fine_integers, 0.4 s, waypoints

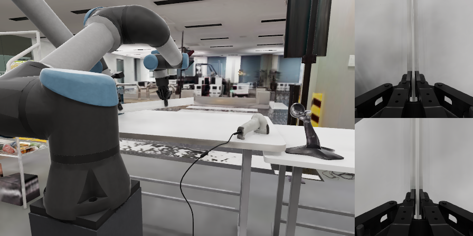R 863 -63 78, 15 -9 -98, -52 -85 0, 4. L 614 89 82, 36 -22 -91, -53 -85 -1, 4. Camera -298 -522 225, 93 31 -19, 31 -95 0
86302,-6306,7780,29671,-8411,2583,447,61414,8930,8184,28477,-8134,6341,432

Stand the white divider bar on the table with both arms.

85835,-16624,6956,26319,-15224,2207,0,71120,8357,7600,24880,-14396,5522,0
